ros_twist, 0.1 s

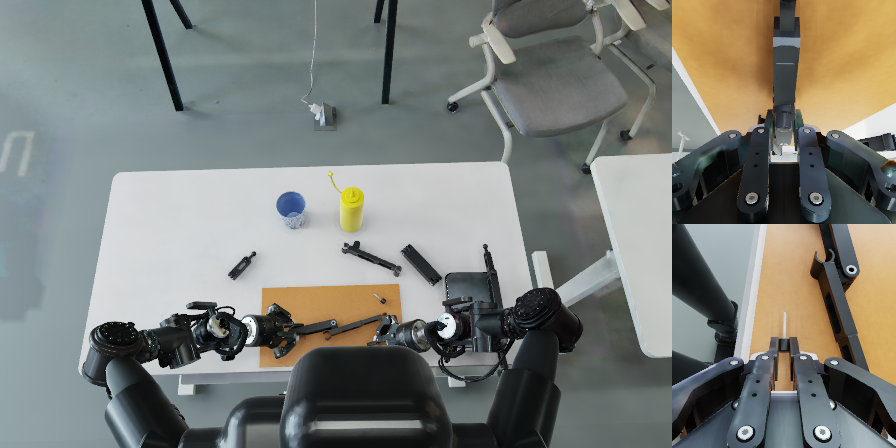R 241 -86 44, -3 62 -78, 99 11 5, 12. L 284 102 36, 15 -66 -74, 97 23 0, 20. Camera 34 -2 1272, 41 1 -91, 0 -100 -1

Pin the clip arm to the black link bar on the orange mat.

right_twist: {linear: {x: 0.040, y: -0.119, z: 0.125}, angular: {x: -0.32, y: -1.23, z: 1.14}}
right_gripper: {position: 0.000}
left_twist: {linear: {x: 0.000, y: 0.000, z: 0.000}, angular: {x: 0.00, y: 0.00, z: 0.00}}
left_gripper: {position: 0.007}
